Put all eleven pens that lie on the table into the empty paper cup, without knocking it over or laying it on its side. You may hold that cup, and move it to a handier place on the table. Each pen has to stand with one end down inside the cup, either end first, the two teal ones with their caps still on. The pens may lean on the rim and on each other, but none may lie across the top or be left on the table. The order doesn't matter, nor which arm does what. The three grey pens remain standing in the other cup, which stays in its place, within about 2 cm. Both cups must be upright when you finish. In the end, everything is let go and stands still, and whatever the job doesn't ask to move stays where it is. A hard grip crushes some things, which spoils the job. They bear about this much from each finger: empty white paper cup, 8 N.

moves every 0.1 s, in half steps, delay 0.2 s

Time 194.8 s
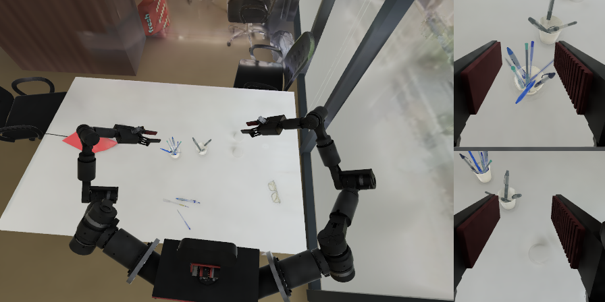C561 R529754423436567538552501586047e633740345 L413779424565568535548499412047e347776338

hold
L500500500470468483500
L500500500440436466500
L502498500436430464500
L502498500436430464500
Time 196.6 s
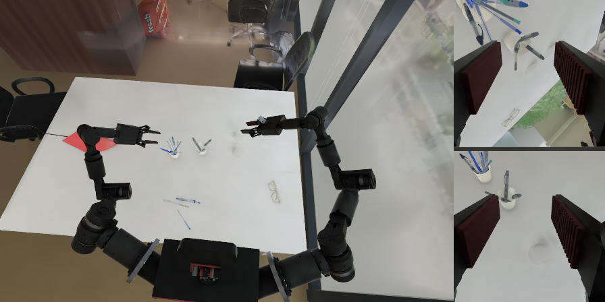C561 R529754423436567538552501586047e633740345 L413780423565568535530435570047e361782342

L562656379456496499500e478552402
L574674338445494498500e475552378
L579670307441492496500e476546364
L575648289443492494500e478534360
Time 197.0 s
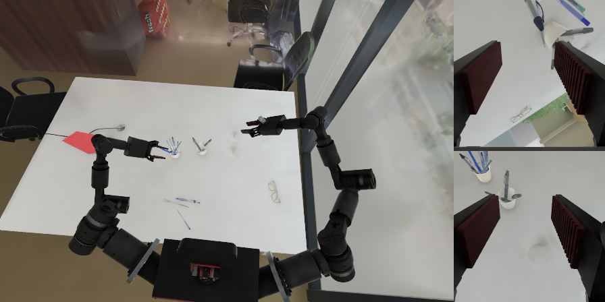C561 R529754423436567538552501586047e633740345 L423805405564575520526455586047e358789328

L566614296447490493500e481520369
L551576332455492495500e487508397
L531542392472496497500e494502438
L512516457490498499500e497500474
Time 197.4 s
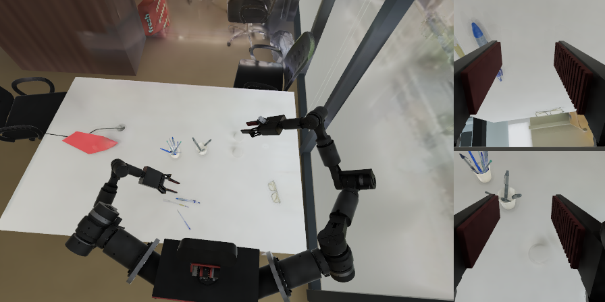C561 R529754423436567538552501586047e633740345 L437833365566575494518492598047e354795303

L503504492
hold
hold
hold
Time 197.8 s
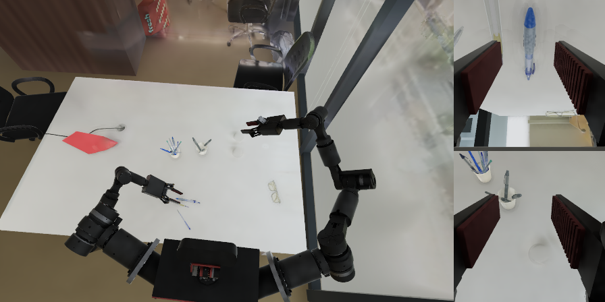C561 R529754423436567538552501586047e633740345 L441836355567573489517500599047e353796296

L500500500500500500477
L498502502500500500477
L498502504498500500484
L500502502
hold
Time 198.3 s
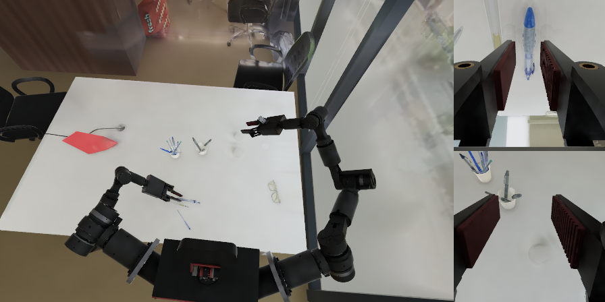C561 R529754423436567538552501586047e633740345 L441836355568573488517500599021e353796296

hold
L500502500
L500504500
L500504500
L500504500
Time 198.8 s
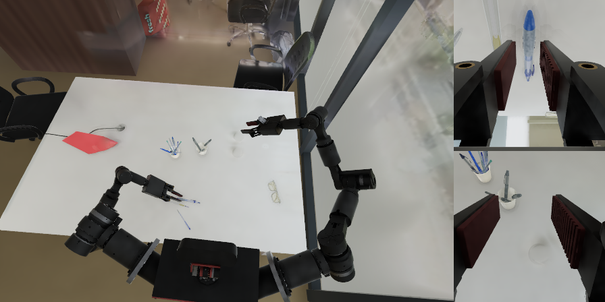C561 R529754423436567538552501586047e633740345 L441837355567573488517501599022e353796296

L500506500
L500506500
L500504500
L500504500
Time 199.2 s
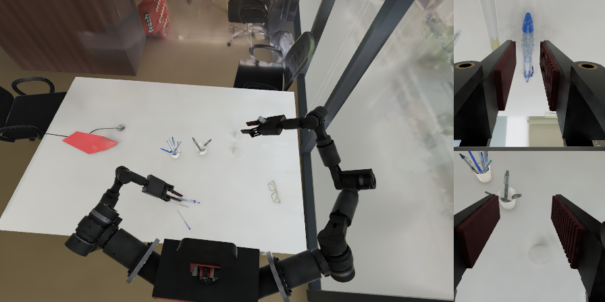C561 R529754423436567538552501586047e633740345 L441837356568573488516501599022e353796296

L500504500
L500504500
L500506500
L500506500
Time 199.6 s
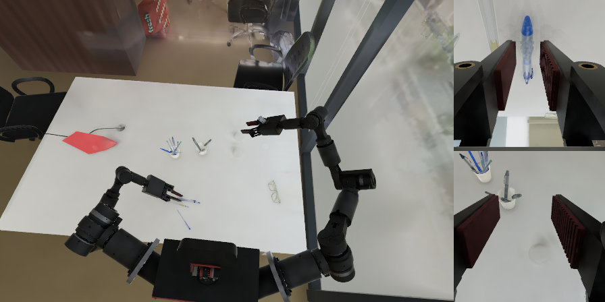C561 R529754423436567538552501586047e633740345 L441838356568573488517501599022e353796296

L500506500
L502504500
L500504500
L500504500
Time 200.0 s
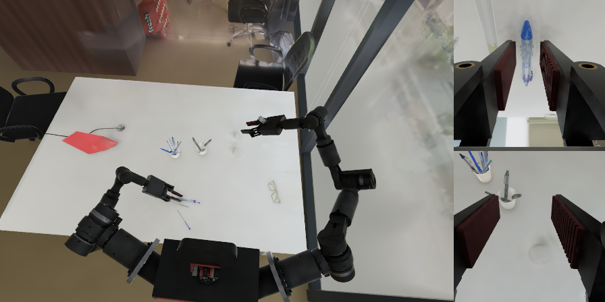C561 R529754423436567538552501586047e633740345 L441839356568573488516501599022e353796296

L500506500
L500506500
L500504500e490496499
L500500500
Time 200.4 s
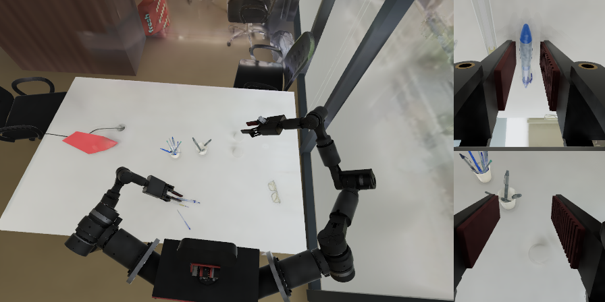C561 R529754423436567538552501586047e633740345 L441840356568573488516501599022e353796295

hold
hold
hold
L500500500500500500485
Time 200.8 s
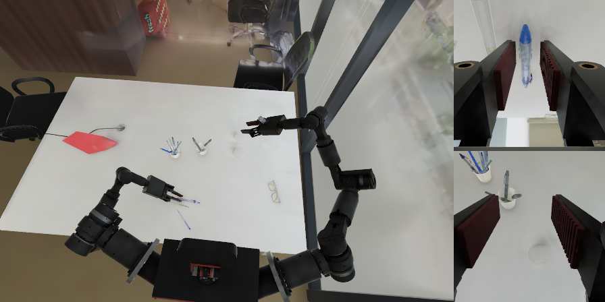C561 R529754423436567538552501586047e633740345 L441840356568573488517500599022e352795295

L502500500500500500485
L502502500500500500490
hold
hold
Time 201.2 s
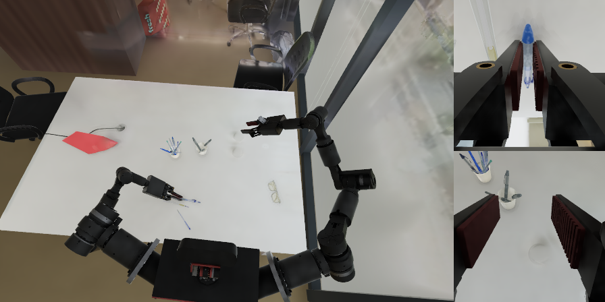C561 R529754423436567538552501586047e633740345 L441840356568572489516500599009e352795295

hold
L500474500
L500448500
L494426525509514505500
L489410549515526513500
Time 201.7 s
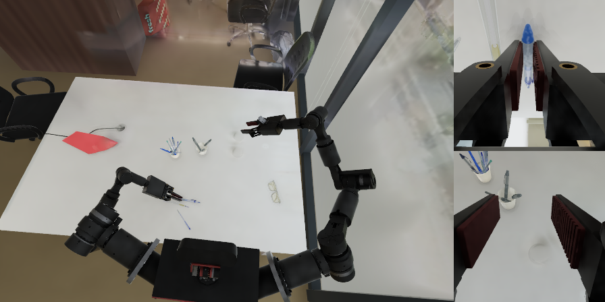C561 R529754423436567538552501586047e633740345 L441838355567573488516502599009e352795298

L488404562518528514500
L490402561520530514500
L489402565520528516500
L491400565522526516500
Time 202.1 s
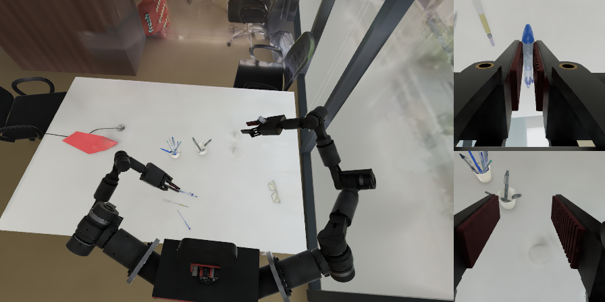C561 R529754423436567538552501586047e633740345 L439819364559579484533494594009e352789320

L490400563522526518500
L488400564522524518500
L490398563522524518500
L492400561522522520500
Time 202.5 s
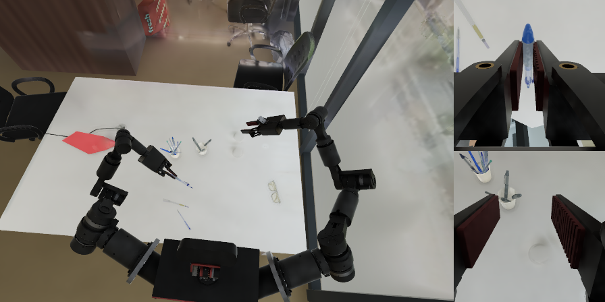C561 R529754423436567538552501586047e633740345 L436800376545588486552487585009e357774347

L492400561522522520500
L490400561522522520500
L496440537513510513500
L501480510
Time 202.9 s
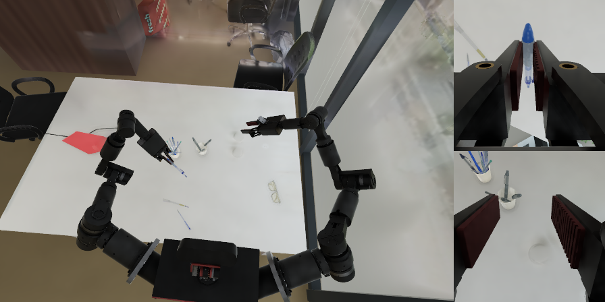C561 R529754423436567538552501586047e633740345 L434780389530595493568484572009e366755364

hold
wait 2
L501502506502500502500e502498502
L496508519509502511500e509488505
L492514537519506524500e517478510
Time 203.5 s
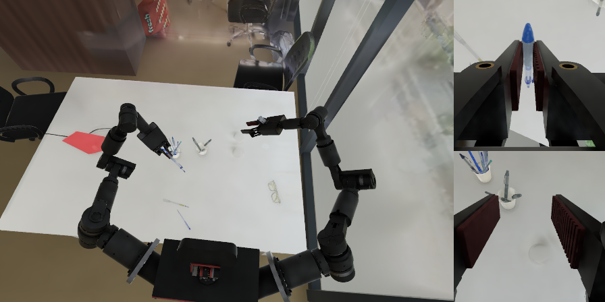C561 R529754423436567538552501586047e633740345 L433774392526597496571484569009e370748369

L487514554528508533500e528468515
L481508568534508541500e534462517
L478496579539510546500e538456516
L477480587543512550500e542452516
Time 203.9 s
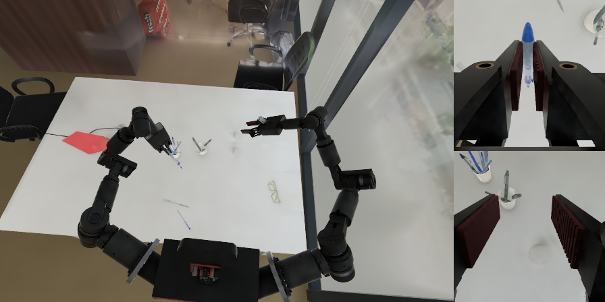C561 R529754423436567538552501586047e633740345 L430777401507599511575488564009e373743371

L479462589545514552500e542450514
L484448580543514548500e541454512
L487440572541512544500e537458508
L494440559534510539500e531464505
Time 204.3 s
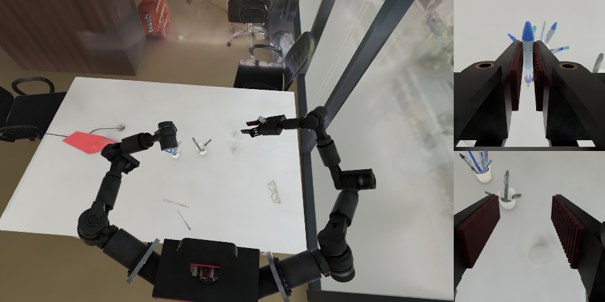C561 R529754423436567538552501586047e633740345 L425772419475587542584498555009e381734374

L498450542527508529500e524472504
L500468522516504516500e512484501
L499488508505502506500e504494500
hold
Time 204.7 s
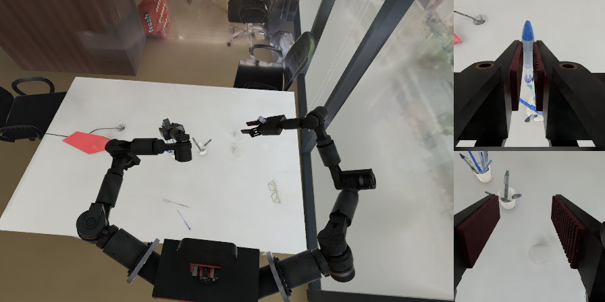C561 R529754423436567538552501586047e633740345 L424761430458567561586508550009e387727375

hold
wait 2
L502512500
L504524500
L506528499
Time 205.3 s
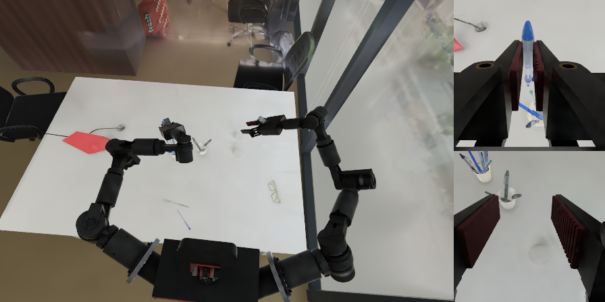C561 R529754423436567538552501586047e633740345 L424760430458566563587509549009e388727375

L506530499
L506530499498500498500
L506528499
L502526500
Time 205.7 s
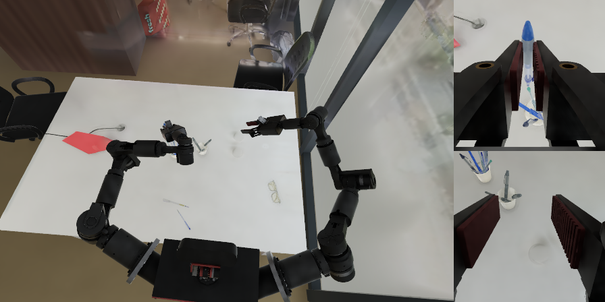C561 R529754423436567538552501586047e633740345 L425766430458566563587509549009e388729374

L500528500
L500530500
L500530500
L500530500
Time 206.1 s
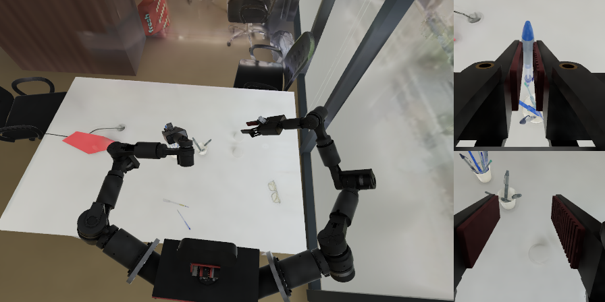C561 R529754423436567538552501586047e633740345 L425771431458566562587509549009e387732374

L500526500
L500526500
L500528498
L500530498
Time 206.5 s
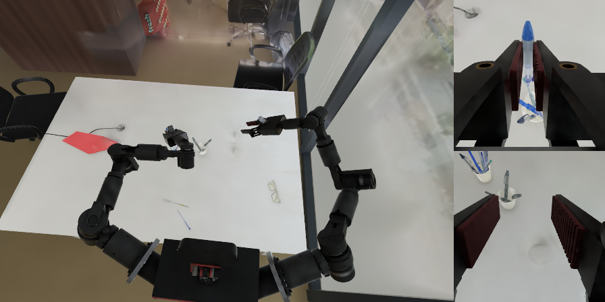C561 R529754423436567538552501586047e633740345 L425777431458566562587509549009e387735373

L500530500
L500530500
L500528500
L500526500
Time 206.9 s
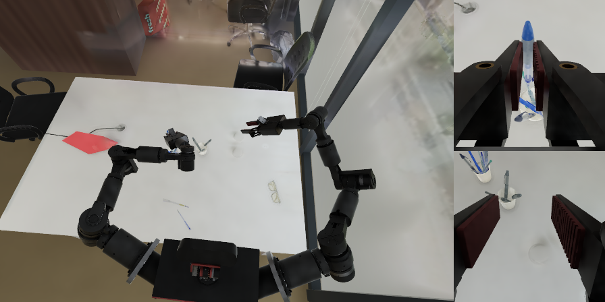C561 R529754423436567538552501586047e633740345 L425783431458566562587508549009e386738373

L498528500
L500530500
L500530498
L500526500
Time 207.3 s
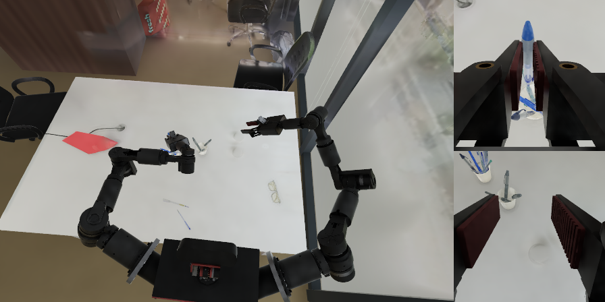C561 R529754423436567538552501586047e633740345 L425789431459566562587508549009e385740372

L500524500
L500516500
L498516500
L500518500
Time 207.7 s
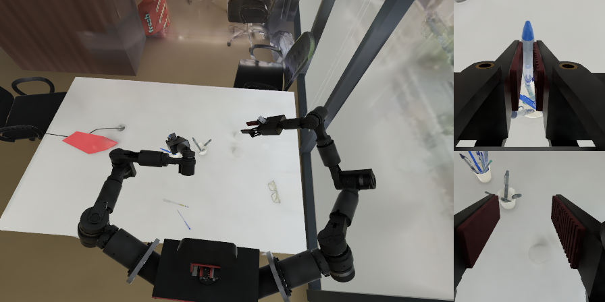C561 R529754423436567538552501586047e633740345 L425794431459566562587509549009e385743371

L500518498
L500516498
L500514500
L500512500
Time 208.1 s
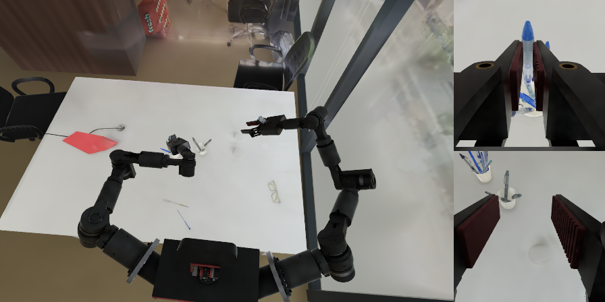C561 R529754423436567538552501586047e633740345 L425797431459566562587509549009e385744371

L500508500
L500508500
L500510500
L500510500
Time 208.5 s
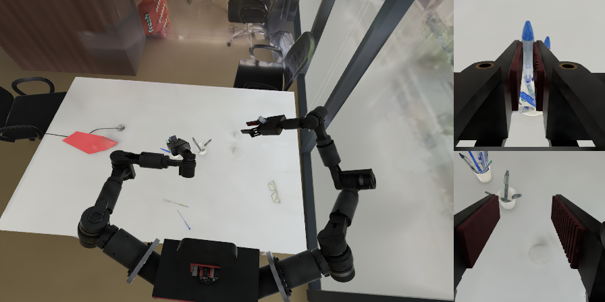C561 R529754423436567538552501586047e633740345 L425799431459566562587508549009e385745370

L500508500
L500506500
L500508500
L500508498
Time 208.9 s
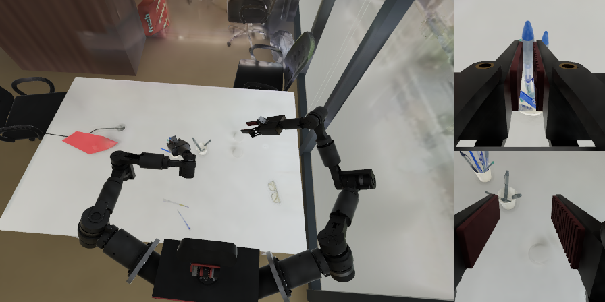C561 R529754423436567538552501586047e633740345 L425800431459566563587508549009e384746370

L502508498
L502508498
L502508498
L502510498
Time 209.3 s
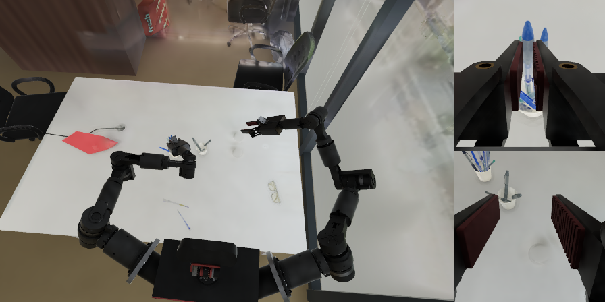C561 R529754423436567538552501586047e633740345 L425801432458565563587508549009e384746370

L502510498
L502510498
L500510496
L500506498
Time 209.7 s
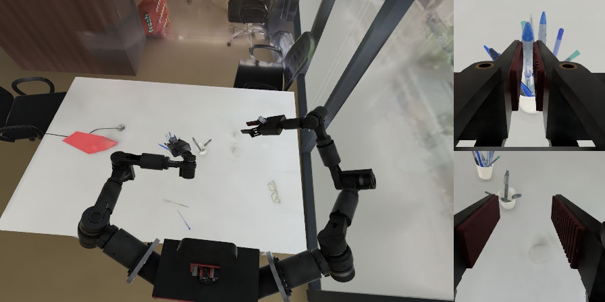C561 R529754423436567538552501586047e633740345 L425802431459566563587508549009e384747370

L500508500
L500506500
hold
hold
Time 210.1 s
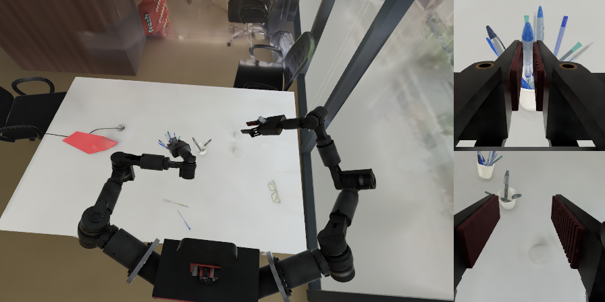C561 R529754423436567538552501586047e633740345 L425804431459566563587508549009e384747370

hold
hold
L502500498
L502500496
